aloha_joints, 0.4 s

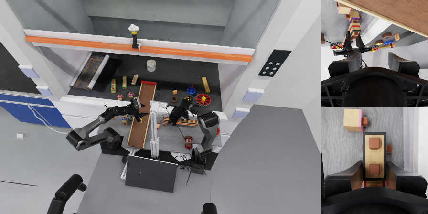R joints 33 94 -51 34 47 97, 211 -58 2, -6 43 -90, 100 6 -4, 31. L joints -28 44 -27 -43 29 65, 179 115 131, 53 -66 -53, 84 51 20, 55. Camera -461 -101 1108, 57 10 -82, 17 -98 1
[-0.485, 0.762, -0.468, -0.752, 0.515, 1.136, 0.64, 0.576, 1.633, -0.890, 0.600, 0.825, 1.686, 0.36]

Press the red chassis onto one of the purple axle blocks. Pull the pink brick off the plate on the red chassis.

[-0.485, 0.762, -0.468, -0.752, 0.515, 1.136, 0.65, 0.581, 1.646, -0.883, 0.602, 0.802, 1.685, 0.18]
